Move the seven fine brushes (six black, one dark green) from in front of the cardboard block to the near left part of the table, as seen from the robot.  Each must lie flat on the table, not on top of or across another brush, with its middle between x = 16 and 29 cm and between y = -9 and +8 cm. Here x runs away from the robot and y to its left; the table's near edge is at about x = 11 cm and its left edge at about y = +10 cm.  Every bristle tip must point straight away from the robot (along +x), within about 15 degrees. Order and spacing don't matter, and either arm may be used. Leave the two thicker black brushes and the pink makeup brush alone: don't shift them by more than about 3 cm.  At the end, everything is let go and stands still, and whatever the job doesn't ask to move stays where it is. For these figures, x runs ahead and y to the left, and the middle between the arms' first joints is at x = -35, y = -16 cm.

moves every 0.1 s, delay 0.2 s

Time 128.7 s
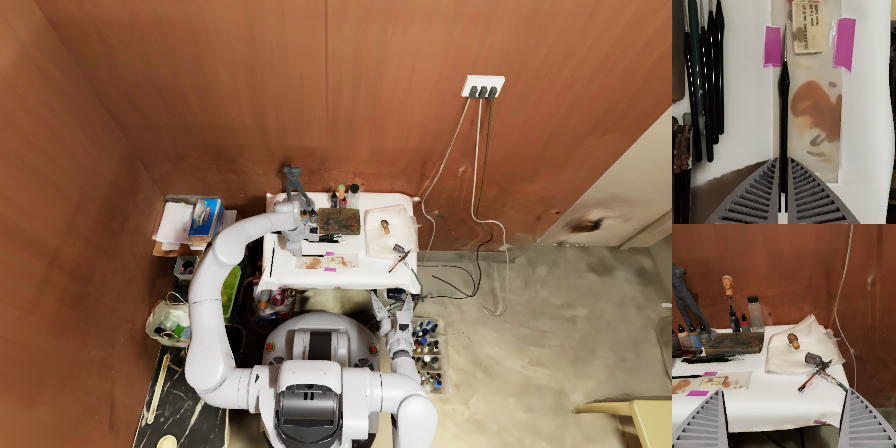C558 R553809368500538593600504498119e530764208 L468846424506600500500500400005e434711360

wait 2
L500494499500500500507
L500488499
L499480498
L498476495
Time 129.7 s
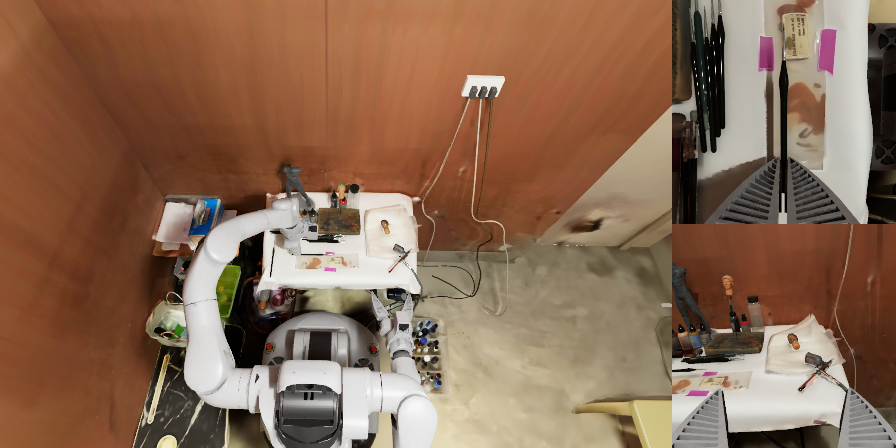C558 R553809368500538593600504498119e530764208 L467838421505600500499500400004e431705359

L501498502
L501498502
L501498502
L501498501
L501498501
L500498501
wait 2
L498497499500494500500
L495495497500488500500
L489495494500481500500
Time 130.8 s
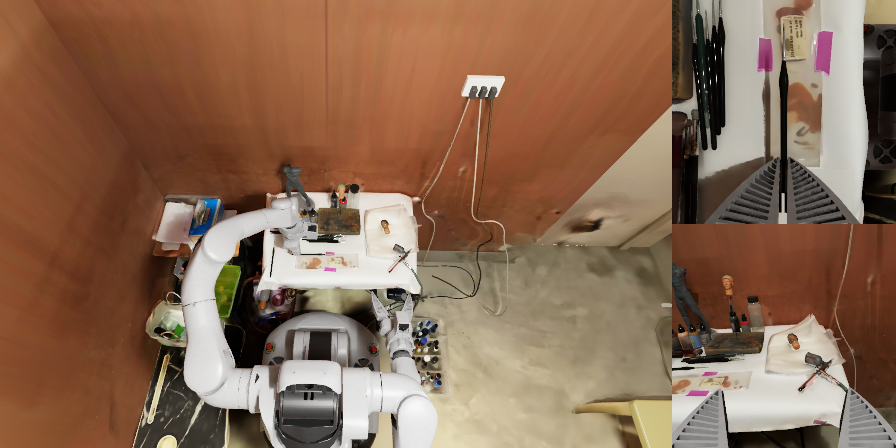C558 R553809368500538593600504498119e530764208 L467837421506600500501500400004e429703359

L486496492500475500500
L483498491500473501500
L482501489499473501500
L481503488499473501500
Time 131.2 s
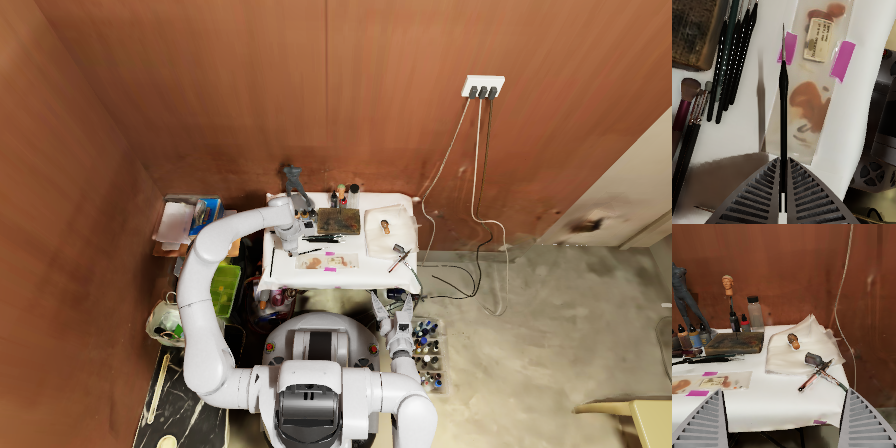C558 R553809368500538593600504498119e530764208 L464835419506600503530501405004e425702358

L480505488499473501500
L480506488499473501500
L479506488499473501500
L479506489499473501500
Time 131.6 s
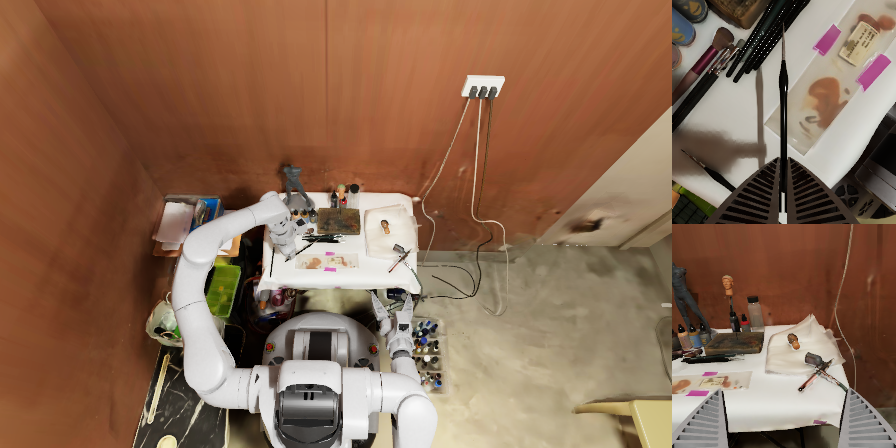C558 R553809368500538593600504498119e530764208 L459834415505600505564500423004e417704357

L481505492500472501500e485496494
L483505495501472500500e485493493
L486500499502473500500
L485502497502473500500
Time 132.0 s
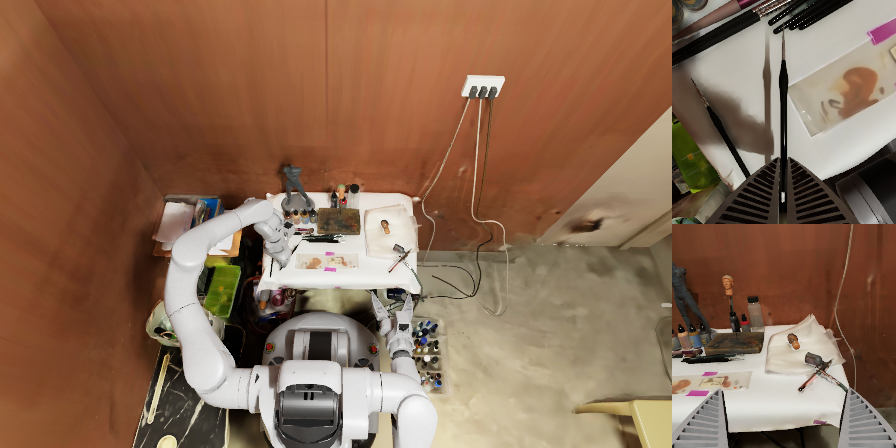C558 R553809368500538593600504498119e530764208 L452838409503600503589499454004e409707356

L485505496502473501500
L489505497501480500500
L493505499501487500500
L496508500500494500500e503497500
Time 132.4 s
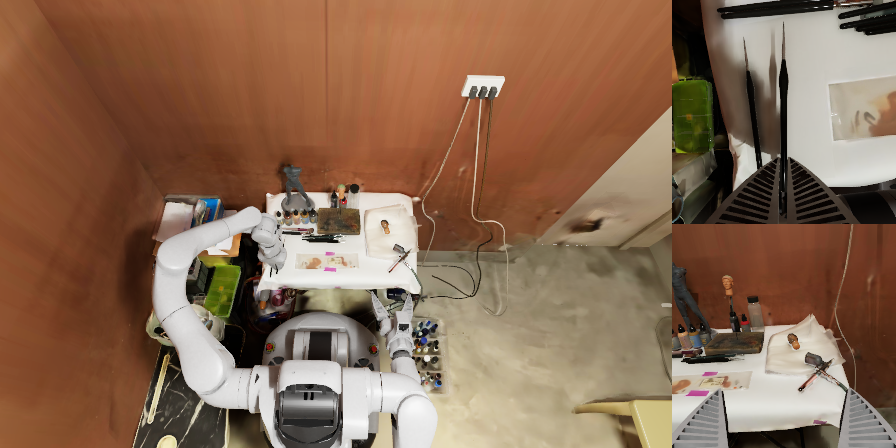C558 R553809368500538593600504498119e530764208 L446839407501600505599500489004e403705353

L498510500e508497503
L502506504
L501506504
L499507502
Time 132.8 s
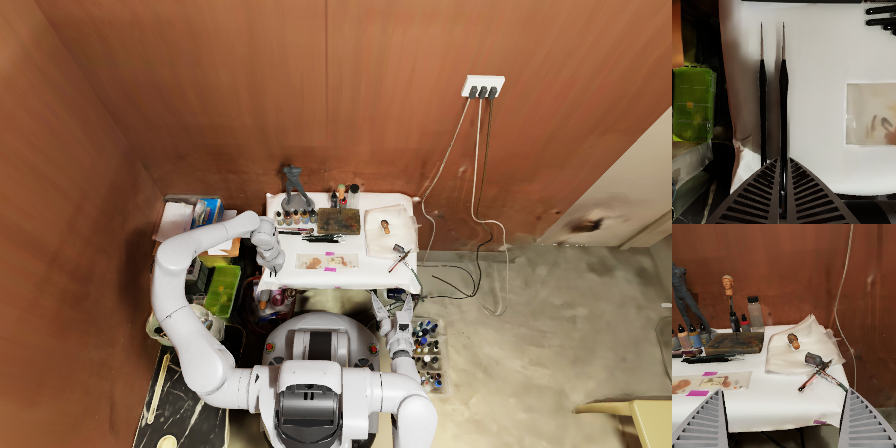C558 R553809368500538593600504498119e530764208 L445843406500600505600500497004e402705353

L499507501
L499505501
L499504502
L499503502e505496501
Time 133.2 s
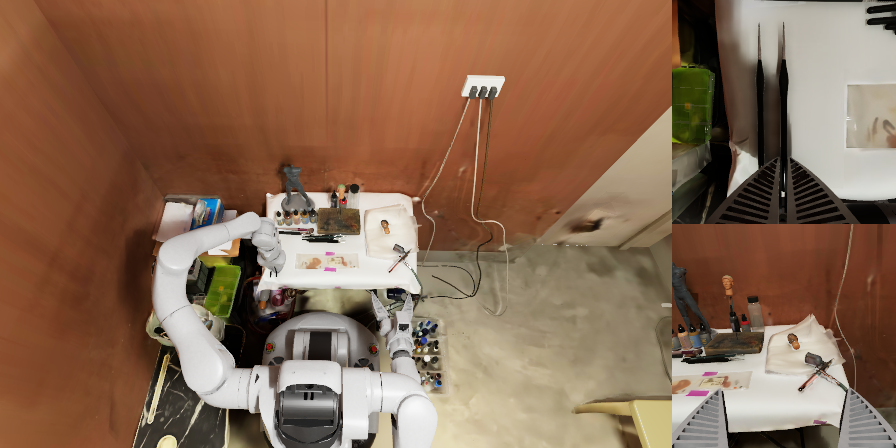C558 R553809368500538593600504498119e530764208 L445844406500600505600500497004e403706353

L499502501e505496501
L502498504
L501499503
hold
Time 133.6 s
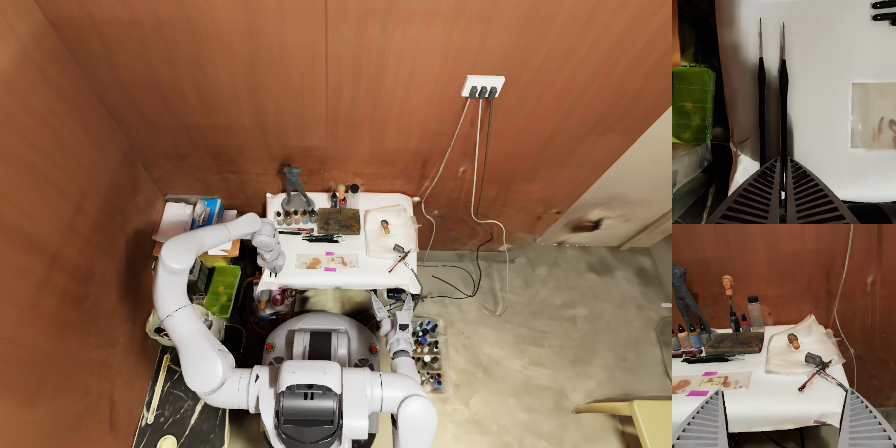C558 R553809368500538593600504498119e530764208 L444846406500600505600500497004e404706354

hold
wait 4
L500500501501499500514
L500500500500499500512
L500500499500500500507
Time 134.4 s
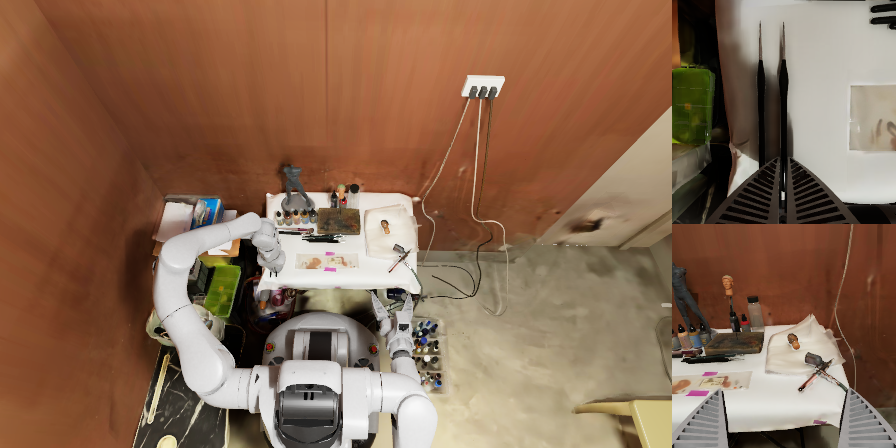C558 R553809368500538593600504498119e530764208 L445845406500600506600500498007e404705354

hold
hold
hold
L499495500
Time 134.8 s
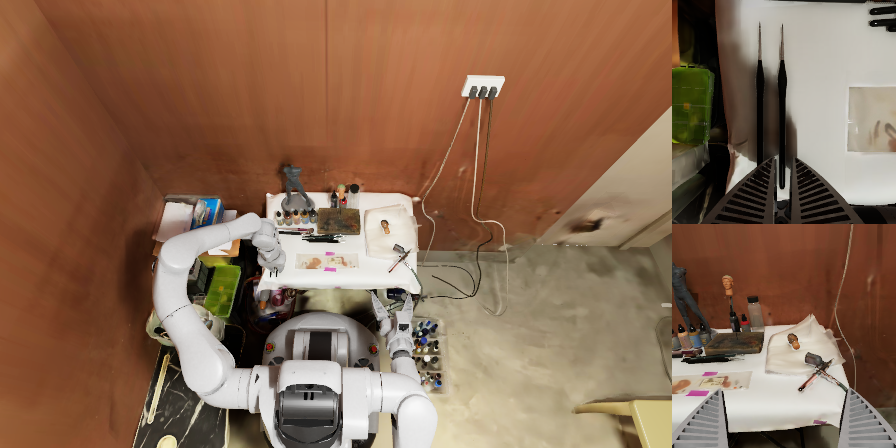C558 R553809368500538593600504498119e530764208 L445845406501600506600499498015e404705354

L499489500
L503487504500507501500
L507489509500513501500
L513490518501522501500
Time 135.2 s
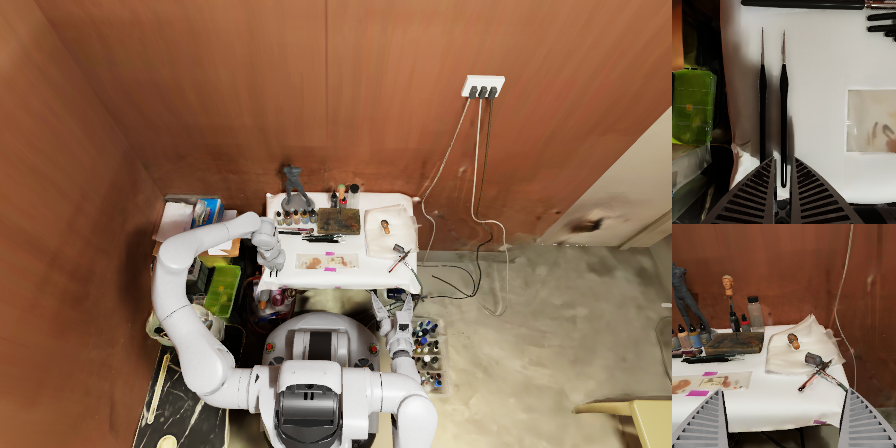C558 R553809368500538593600504498119e530764208 L445843407500600506600500497015e405704354

L517492522501528502500
L518496520500530502500
L518499520500530502500
L517501518499530503500
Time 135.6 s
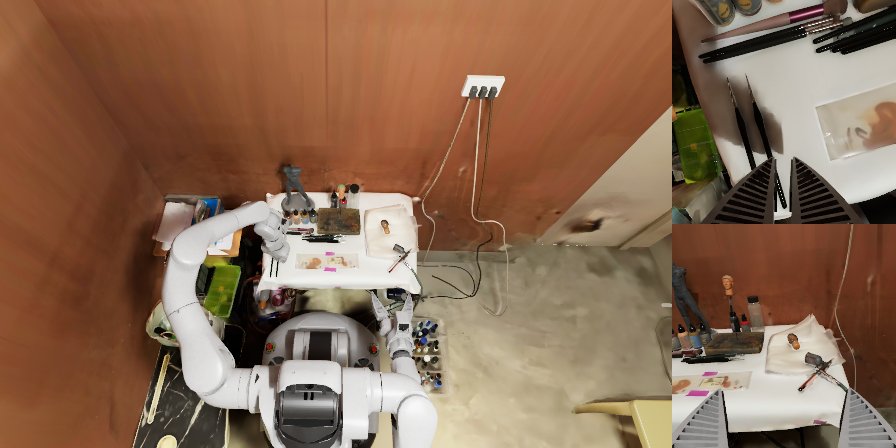C558 R553809368500538593600504498119e530764208 L450838417501600510593503465015e413703356

L519501518499529503500
L520502519500530502500
L522502520500531502500
L523501523501530501500
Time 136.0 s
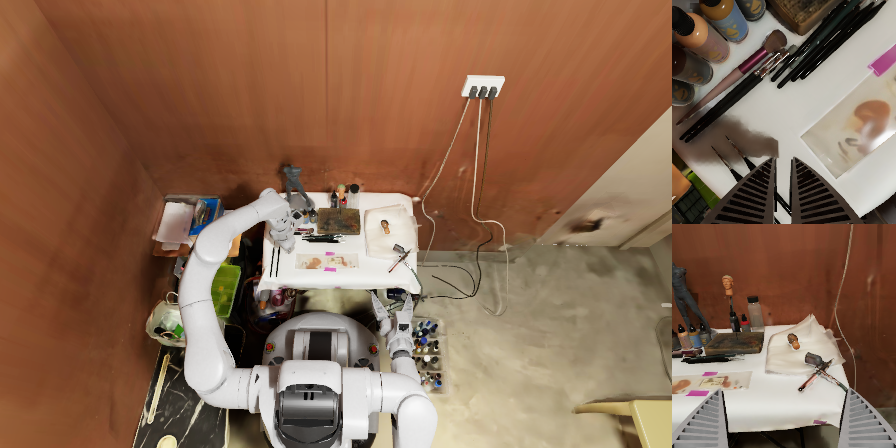C558 R553809368500538593600504498119e530764208 L457838427501599511570507429015e426706359

L525499526502530501500
L523502527502530501500
L524504526501531501500
L518508517501523501500
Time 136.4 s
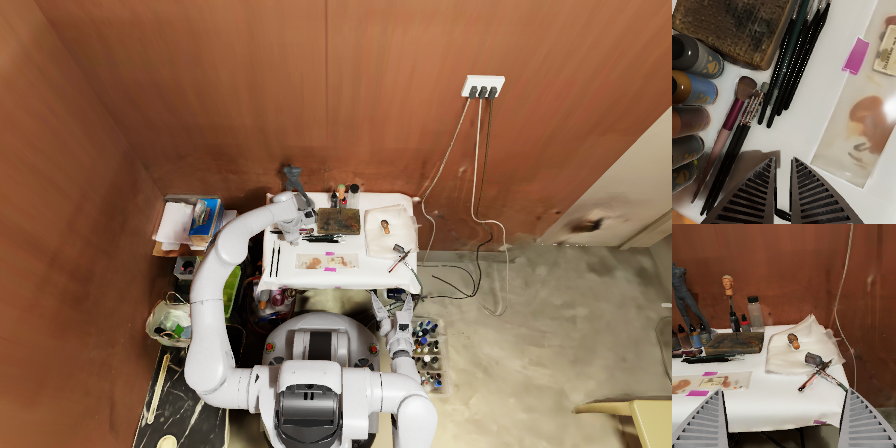C558 R553809368500538593600504498119e530764208 L464838436503599511533510406015e438708360

L514510510501515500500e511521501
L506510504500507500500
L503509499
L502505498
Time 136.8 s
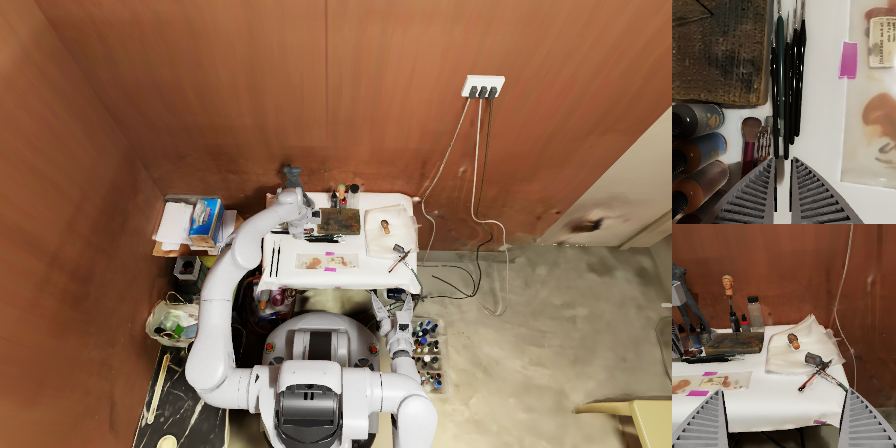C558 R553809368500538593600504498119e530764208 L470840444505599512504512401015e445715360

L501502499
hold
L501502499
hold
hold
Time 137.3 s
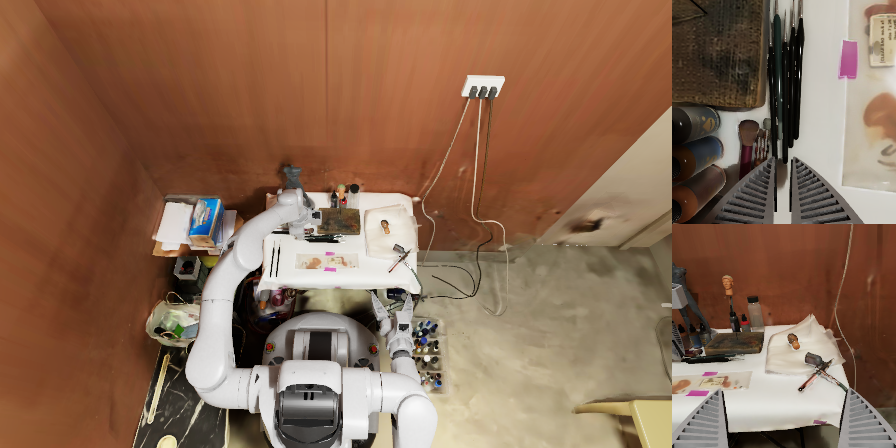C558 R553809368500538593600504498119e530764208 L470842443505599512504511401015e446717360

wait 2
L501503499
L501505499
L500506499
L500505500
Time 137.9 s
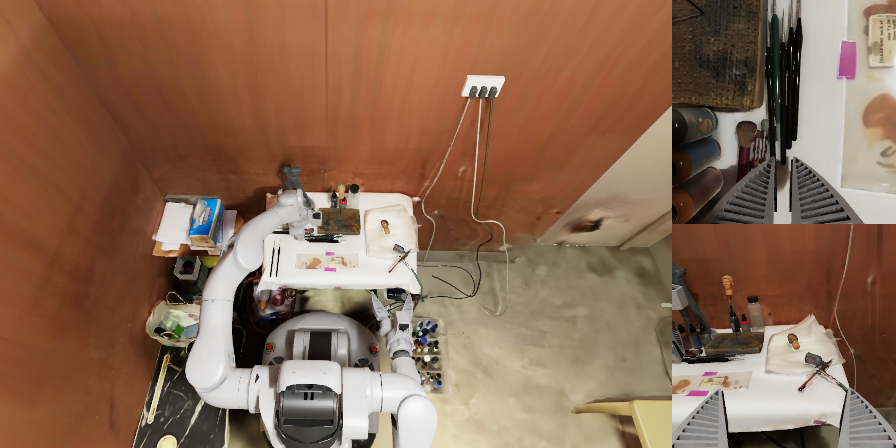C558 R553809368500538593600504498119e530764208 L471842443505599511504511401015e446717360

L500506500
L500505500
L500504501
L500503501
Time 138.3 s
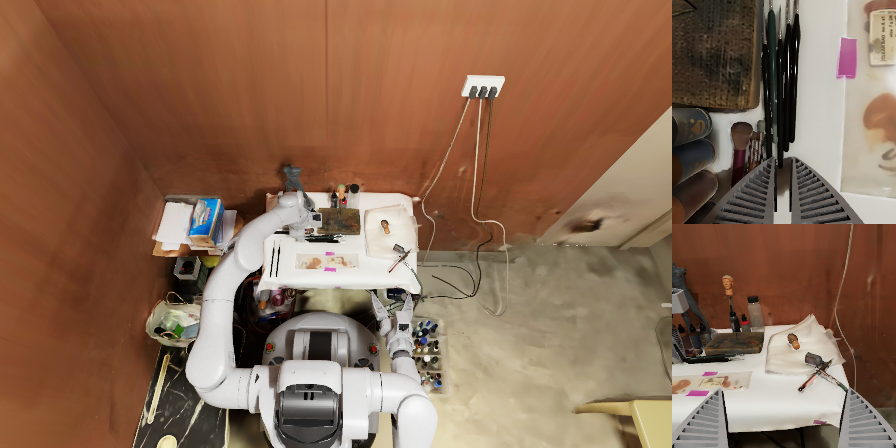C558 R553809368500538593600504498119e530764208 L471845442505599511504511401015e446718360

L500502501
hold
hold
hold
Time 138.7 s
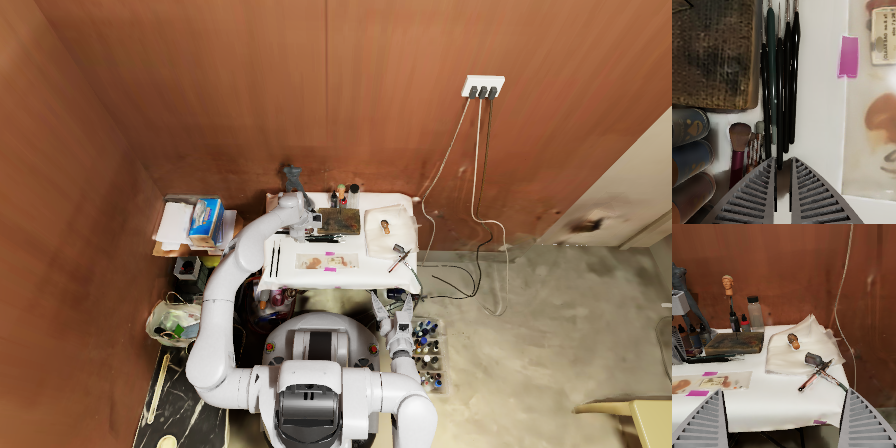C558 R553809368500538593600504498119e530764208 L471846443506599511504511401015e446719360

hold
L499501501500500500495
L500502502500500500495
L500502501
L500502499
L500502499499500500495
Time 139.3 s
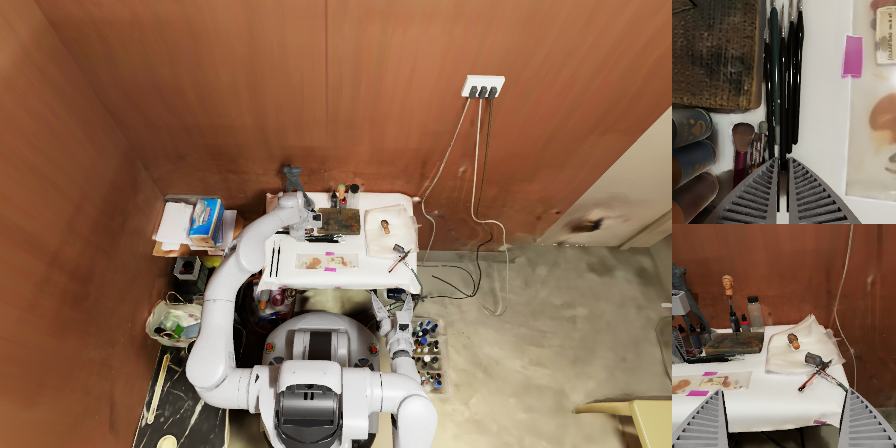C558 R553809368500538593600504498119e530764208 L471846444506599512504512401009e447720360

L500501499499500500495
hold
L499501498
L499501498
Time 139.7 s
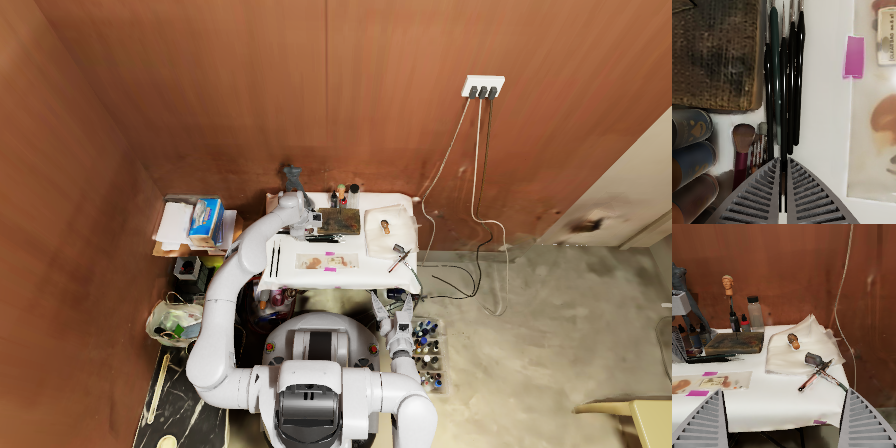C558 R553809368500538593600504498119e530764208 L471846444506599511504511401004e448721360

L499495498500500500507
L499489498
L498480497
L497476495
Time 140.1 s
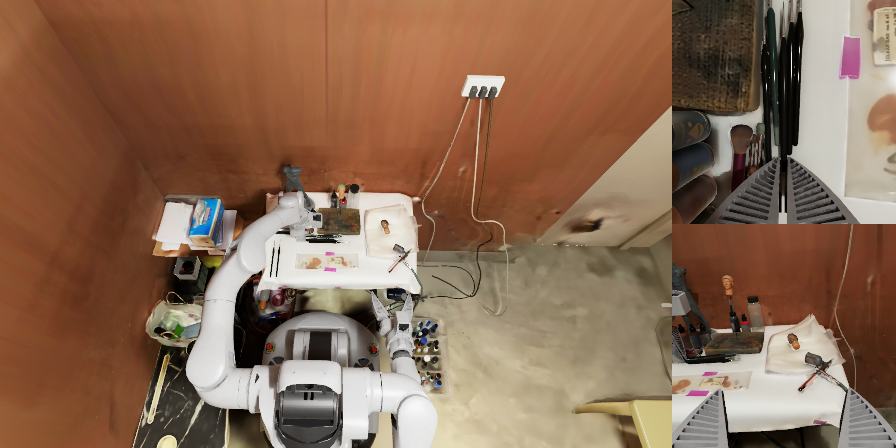C558 R553809368500538593600504498119e530764208 L471845443506599511503511401004e447720360

L497479496
L497485497
L498492498
L499496499
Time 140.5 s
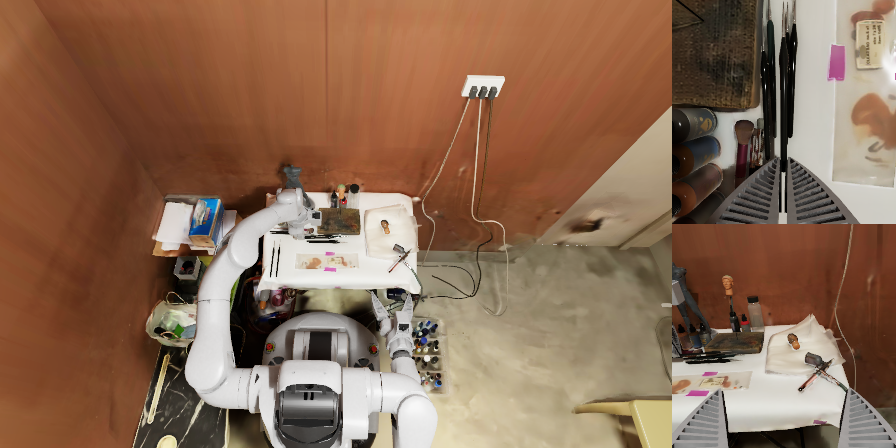C558 R553809368500538593600504498119e530764208 L470838441506599511503511401004e443712360

L499498500
hold
hold
hold
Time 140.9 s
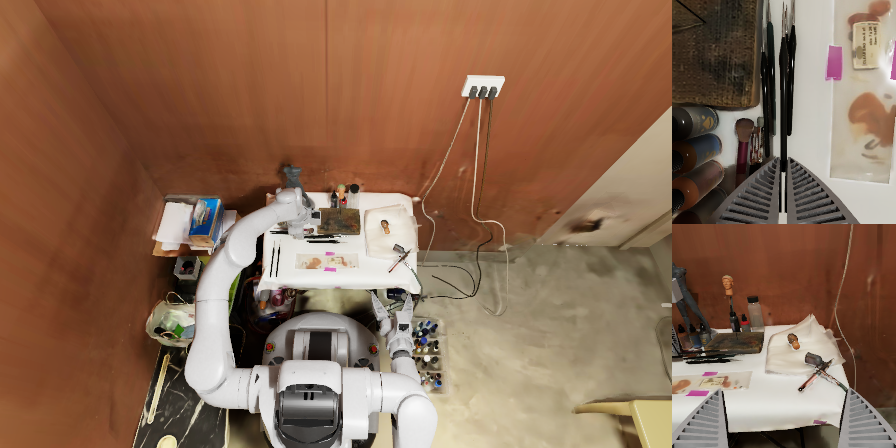C558 R553809368500538593600504498119e530764208 L470837441506599511503511401004e442711360

hold
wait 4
L498498493500495500500
L496496487499489500500
L490495479499481499500
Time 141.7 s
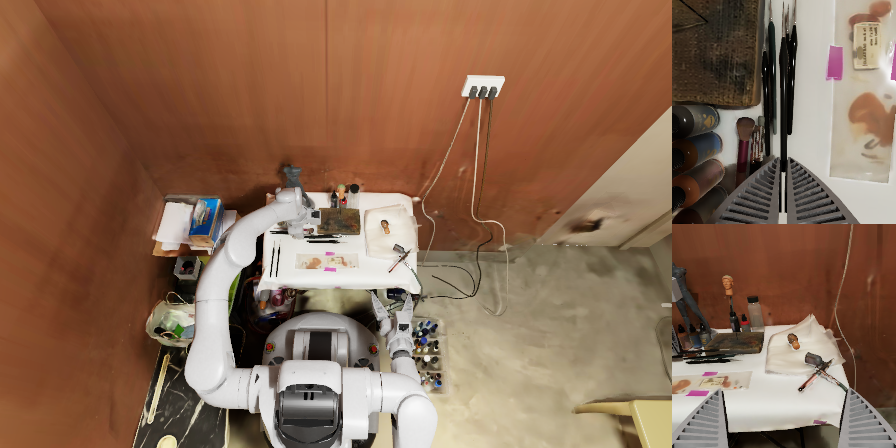C558 R553809368500538593600504498119e530764208 L470837440506599511505511401004e441710359

L488496473499476499500
L483497470498474500500
L483499471498474500500
L482501472498474500500e467503499
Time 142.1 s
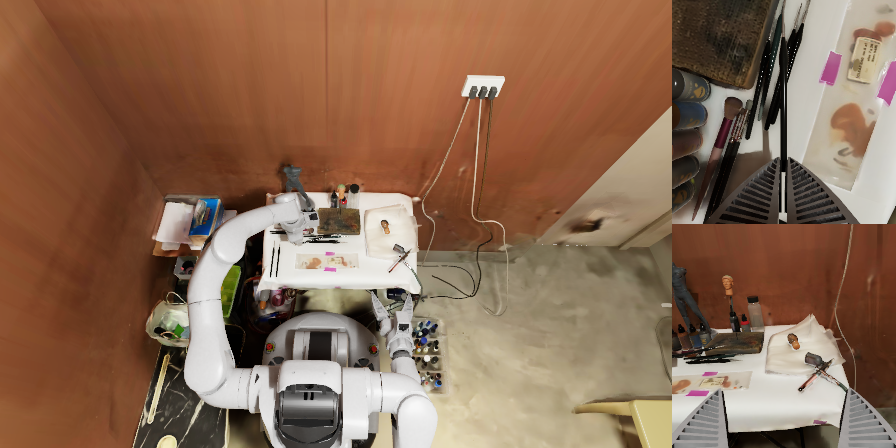C558 R553809368500538593600504498119e530764208 L468835431505599511533509406004e434704359

L482504471498474499500e466508499
L480508470497474499500
L482506474498474500500
L483506477498474500500
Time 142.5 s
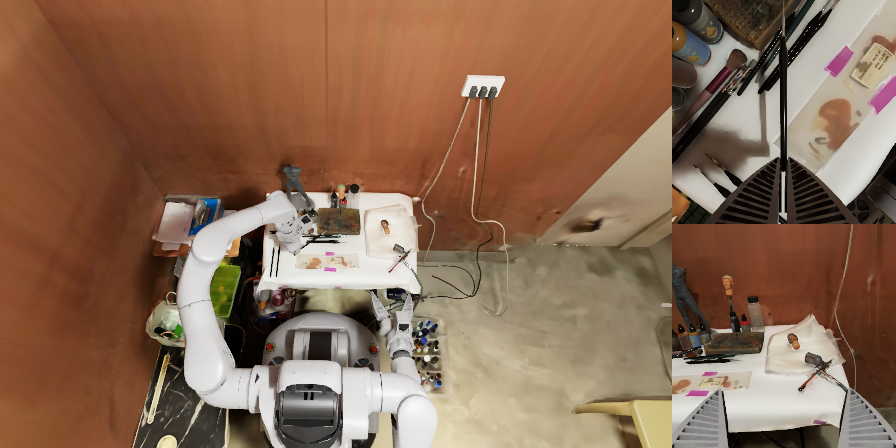C558 R553809368500538593600504498119e530764208 L463834420503599510566506425004e422704358

L485506480499473499500
L485504483500473499500
L487503484500473498500
L487505485500473498500
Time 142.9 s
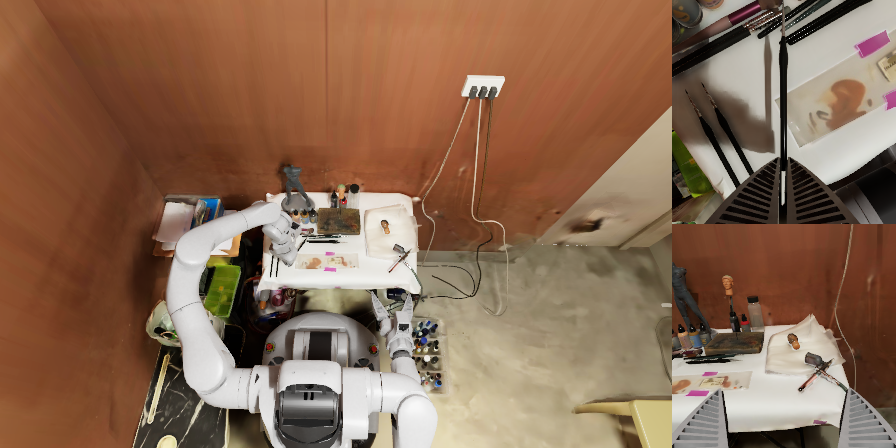C558 R553809368500538593600504498119e530764208 L457837409500600507589503455004e412705356

L487507485500473499500
L490506490500480499500e491493494
L493506495500487499500e499492497
L500504503501495499500
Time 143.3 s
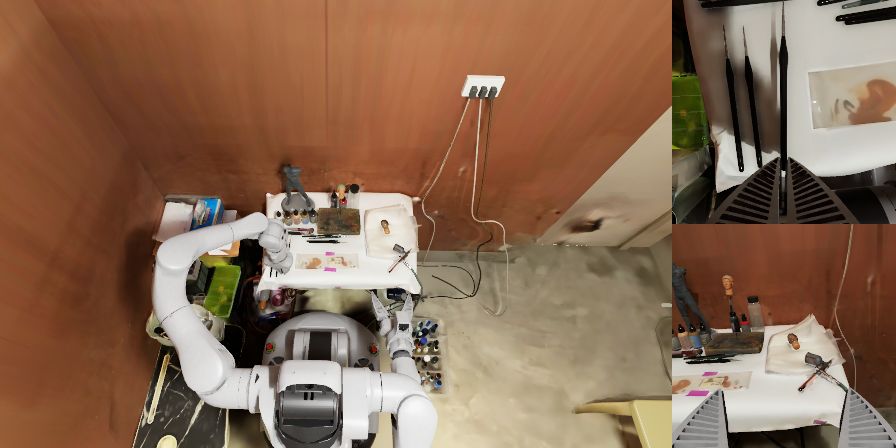C558 R553809368500538593600504498119e530764208 L451840401500600505599501490004e403704353

L501509503
L499511502
L498511501
L499509501e507499503
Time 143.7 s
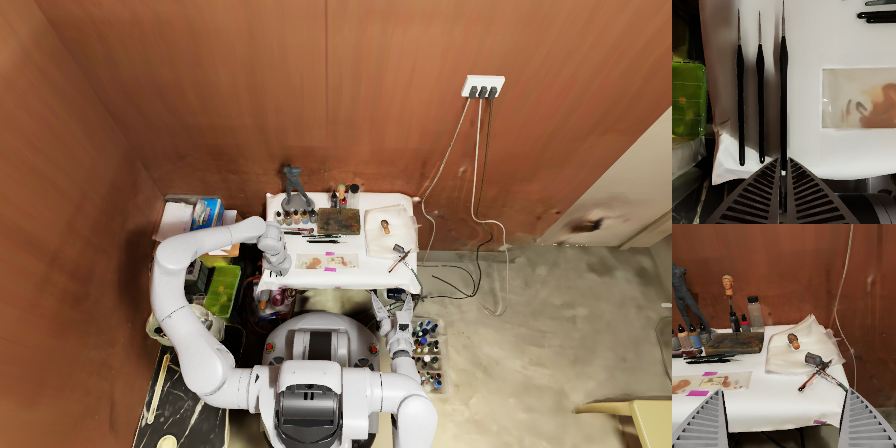C558 R553809368500538593600504498119e530764208 L451842400501600505600499497004e403703353

L499507501e508497503
L501502505
L501502504
L500502503
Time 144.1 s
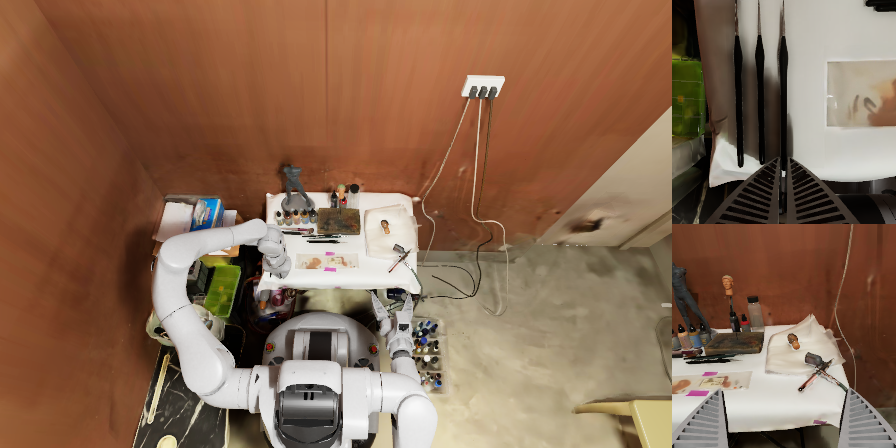C558 R553809368500538593600504498119e530764208 L451845400500600505600500497004e405703353

L499502502
L499502502
L499502502
L499502501
L499502501
L500502501
L500502501
L500502501
L499502501
L499502501
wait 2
L500501501500499500514
L500501501501499500512
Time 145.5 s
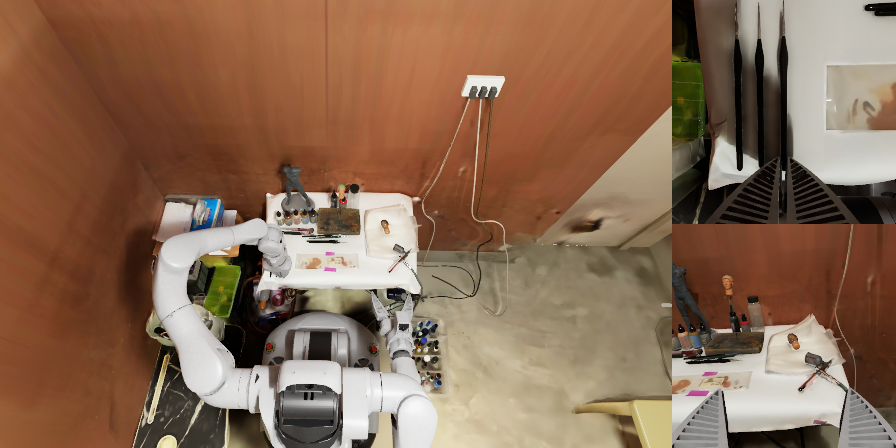C558 R553809368500538593600504498119e530764208 L451845401500600506600500497004e405703354

L500501501500500500507
hold
hold
hold
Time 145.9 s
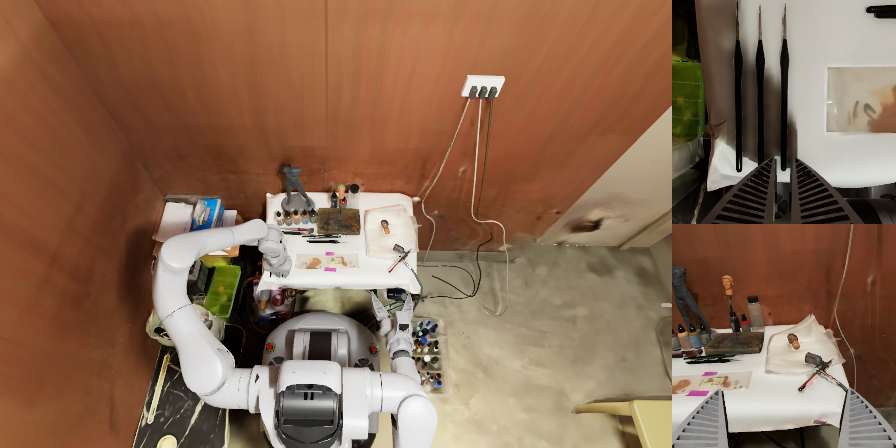C558 R553809368500538593600504498119e530764208 L451845401501600506600500498014e405703354

L500494499
L500489499
L504486506501506501500
L509487512501513501500
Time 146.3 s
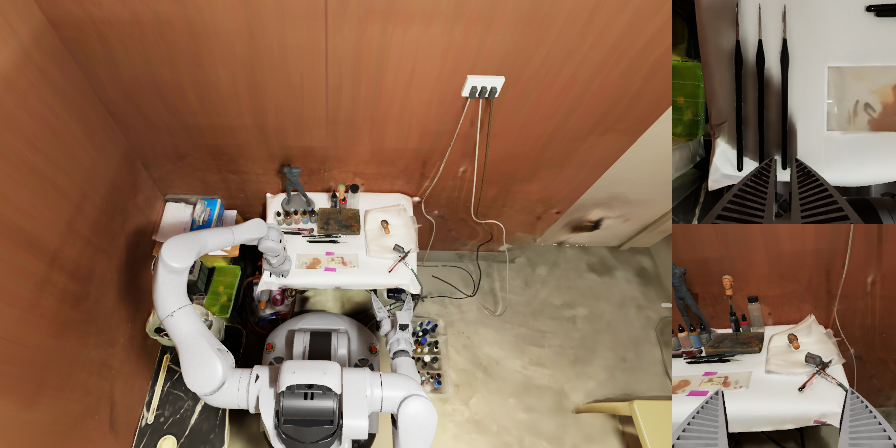C558 R553809368500538593600504498119e530764208 L451844401501600505600500498014e406703354

L515489521502522501500
L518491526502528502500
L520495525501530503505
L521497524501531503505
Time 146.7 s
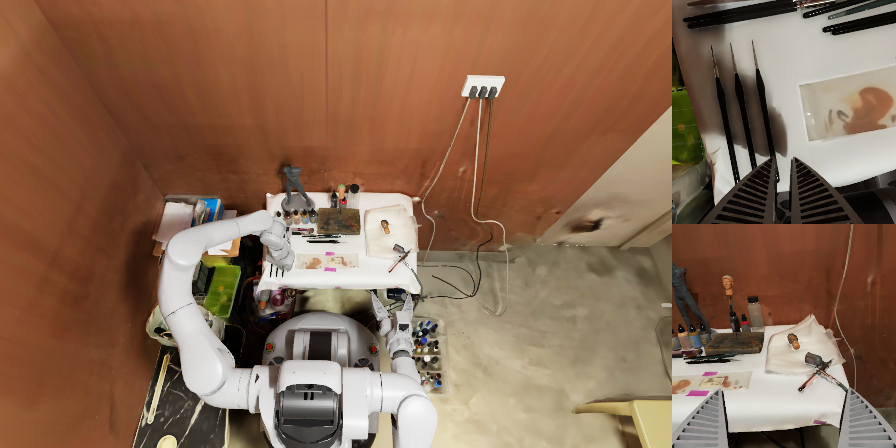C558 R553809368500538593600504498119e530764208 L455839408501600508597501474014e411702355

L521499523500531502506
L521500522500530502500
L521501522500530502500
L524501523500531502500
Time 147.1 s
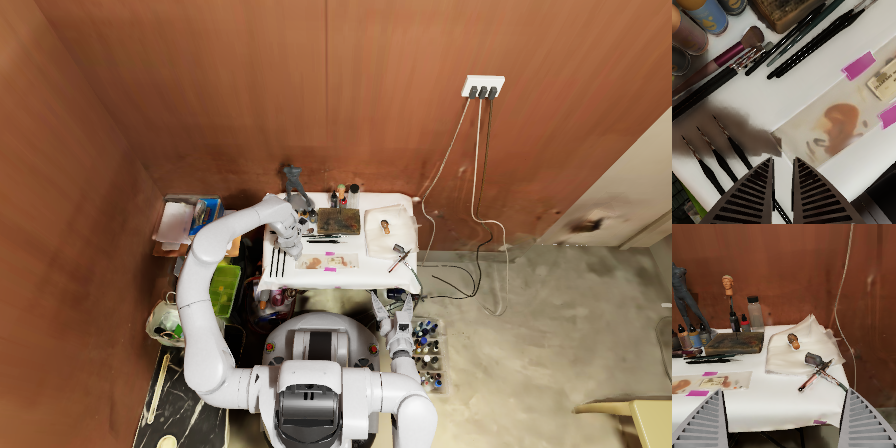C558 R553809368500538593600504498119e530764208 L464837420502599511576505435020e425704359

L525501526501532502500
L529500529502533501500
L530500530502532501500
L528502529502531501500
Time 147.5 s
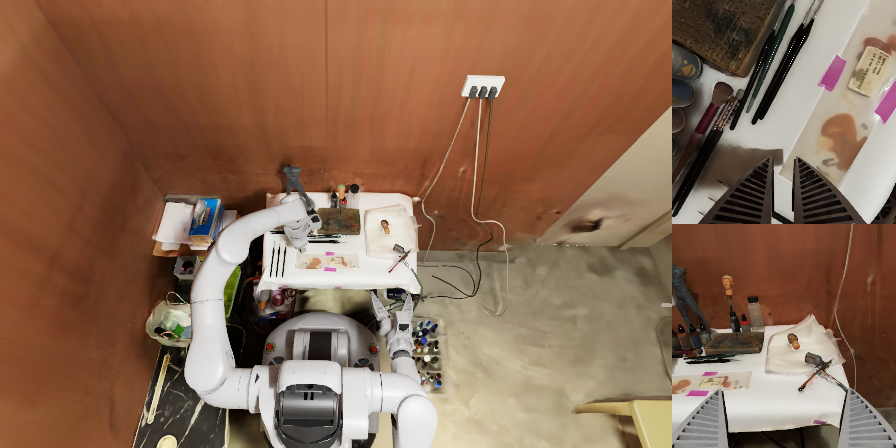C558 R553809368500538593600504498119e530764208 L471839429503599510541508409020e439707359

L523506520502524500500e520523500
L516508513501516500500e512521500
L508509505500508500500
L505508500
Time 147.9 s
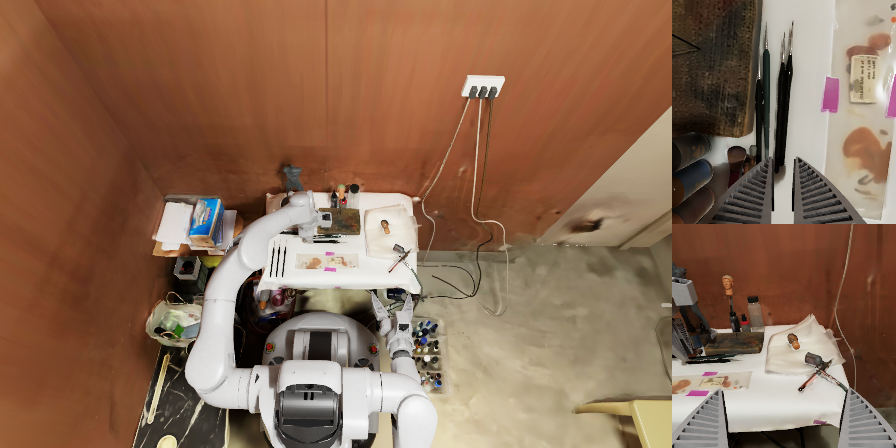C558 R553809368500538593600504498119e530764208 L480839440505599511505511401020e450714358

L502504500
hold
hold
hold
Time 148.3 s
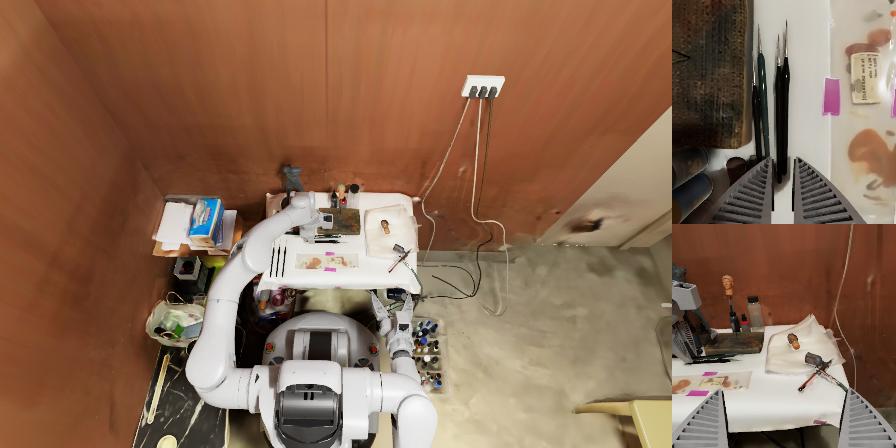C558 R553809368500538593600504498119e530764208 L481842440505599511500511401020e451718358

hold
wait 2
L500503500
L500505501
L500505501
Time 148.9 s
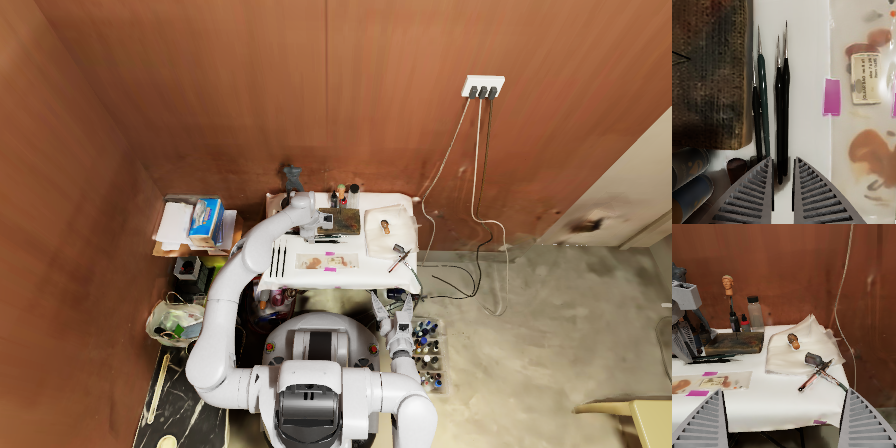C558 R553809368500538593600504498119e530764208 L481842440506599511500511401020e452718358

L500505500
L500506500
L500505500
L499505499
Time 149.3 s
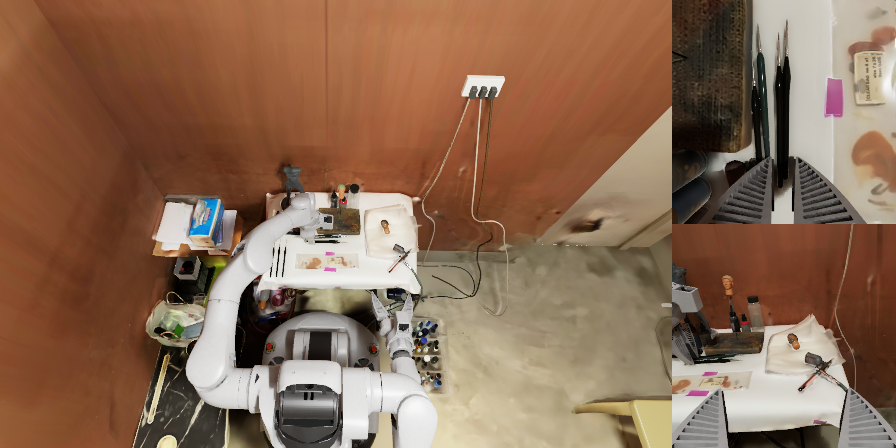C558 R553809368500538593600504498119e530764208 L482844441506599511500511401020e452720358

L499503499
L499503499
L499502500
hold
